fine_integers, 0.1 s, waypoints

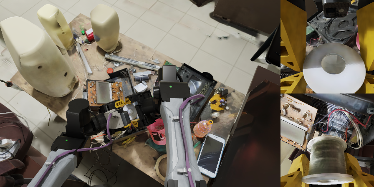R 321 128 157, -24 62 -75, -60 -70 -39, 56. L 316 149 137, 80 -45 -40, -59 -70 -40, 51. Camera 150 0 757, 37 20 -90, 48 -88 0
32078,12827,15730,-24023,7213,5781,5587,31579,14949,13728,22997,-12112,17080,5119

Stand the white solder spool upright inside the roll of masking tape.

32020,12907,15746,-24037,7154,5822,3818,31399,14898,13370,23069,-12012,16895,6846
